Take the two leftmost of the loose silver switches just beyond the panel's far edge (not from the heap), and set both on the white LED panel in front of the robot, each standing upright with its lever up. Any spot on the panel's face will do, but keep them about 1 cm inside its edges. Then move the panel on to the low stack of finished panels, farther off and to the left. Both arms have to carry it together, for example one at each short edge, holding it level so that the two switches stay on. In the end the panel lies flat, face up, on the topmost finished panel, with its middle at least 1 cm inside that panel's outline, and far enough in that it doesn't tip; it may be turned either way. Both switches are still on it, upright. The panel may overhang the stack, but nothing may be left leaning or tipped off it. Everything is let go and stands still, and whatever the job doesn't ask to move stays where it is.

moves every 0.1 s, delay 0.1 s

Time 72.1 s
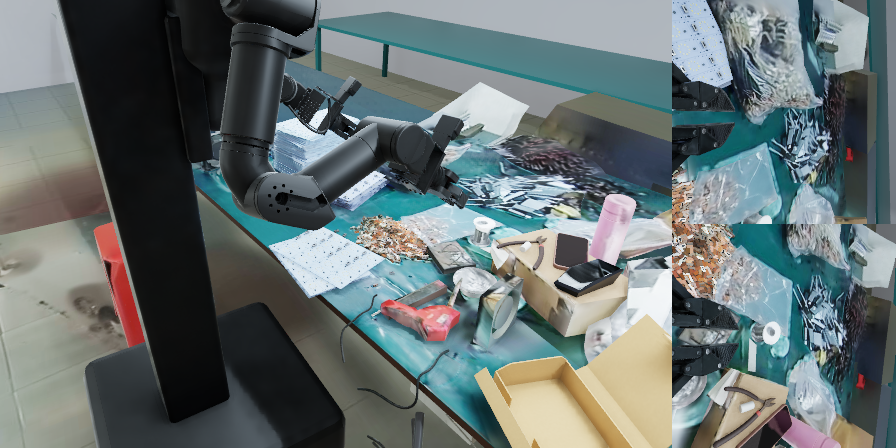C531 R575641506553567552572498431018e473594427 L531643592572562530540498409016e403599564

R463511497498500503500 L483510472496499508500
R463511497498500503500e480489486 L484510472496499508500
R462513497498500503500e482488484 L483511473496499508500e499500494
R463514497497499503500 L483512473496499508500e499500497
R462514498497499503500 L483513476497500508500
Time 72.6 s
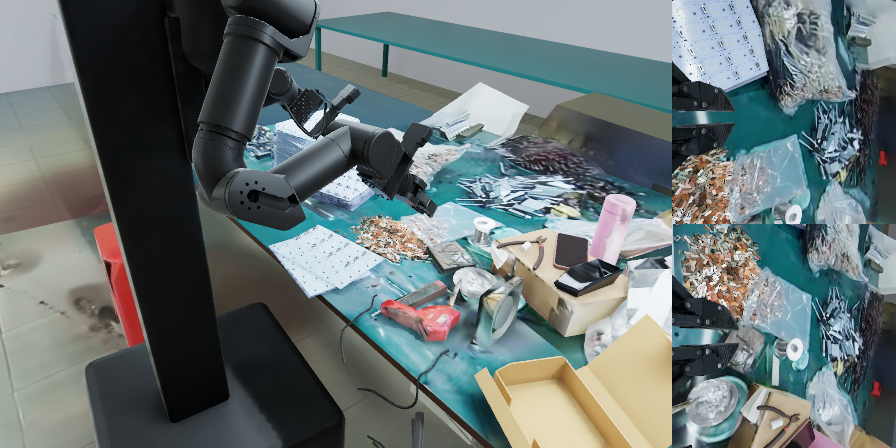C531 R557646504550571550572498431018e462589421 L522648578561574528543498410016e403600559

R464514498498499503500 L484514474496499508500
R463516498498499503500 L484515474496499508500
R465517497498500503500 L484516473495499508500e501500496
R464518498498499504500e488488489 L483518475495499508500e500500500
R465519497498499503500e492488489 L484519479497499508500
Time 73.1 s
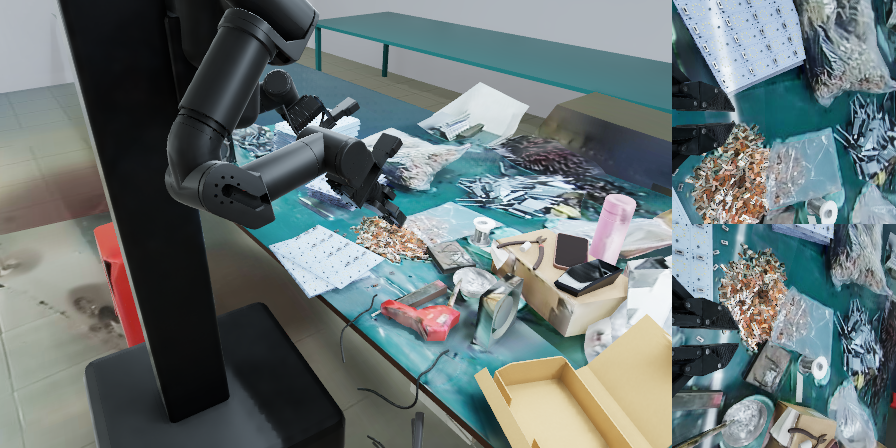C531 R540654503546575547573499431018e452584417 L514656565549584523545498411016e404600553

R465520497497499503500 L484519477497499509500
R464522497497500504500 L484520474496499509500e503500496
R466520498498500503500 L484520475495498508500e502501501
R468519497498499503500e494491493 L486518480497499508500
R478513498499499503500e500494493 L491511487498500505500
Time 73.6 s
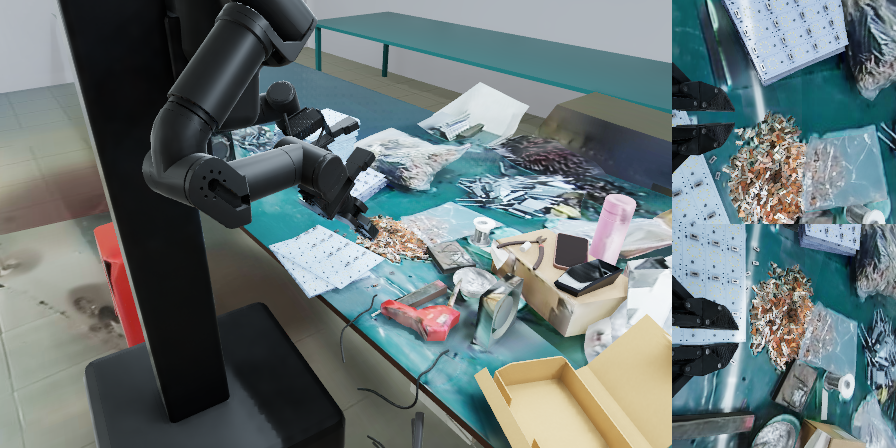C531 R524663501543579545573499432018e447579414 L506665554535592519548499412016e405600551

R483510498499500502500 L493509487498500504500e501501507
R484510498499500501500 L491510488498499504500e501501512
R482511499498500502500 L493510491499500504500
R487508499 L494508492499500503500
R489506500e503498496 L496505493499500502500
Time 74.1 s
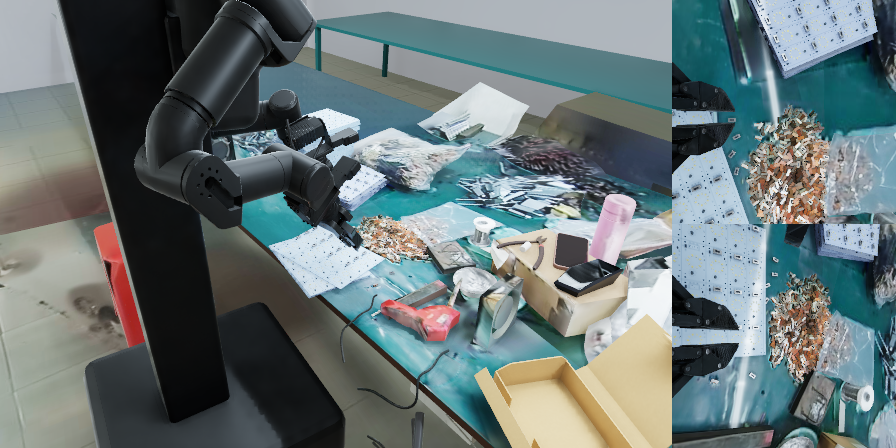C531 R515668501540581543573499432018e446577412 L502670548528595516549500413016e406600552

R491506498e505498494 L496505493499500502500e502501514
R491506498499499501500 L496505494499500502500e502501519
R492505499 L496505498500501502500
R492505499 L497504496499500502500
R493505499499500501500 L497504496
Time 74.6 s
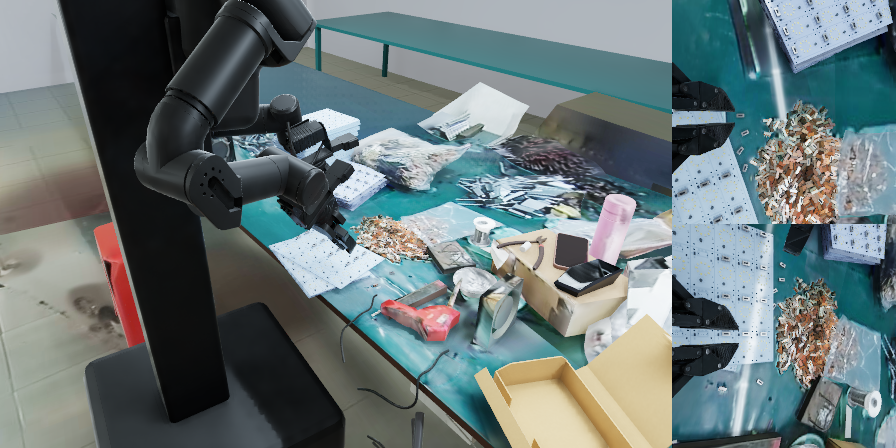C531 R512670500540581543574499432018e446576411 L500672545525596514549500413016e407601555

R495503499 L499502497e502500509
L499501498e502500509
L499501502
hold
hold
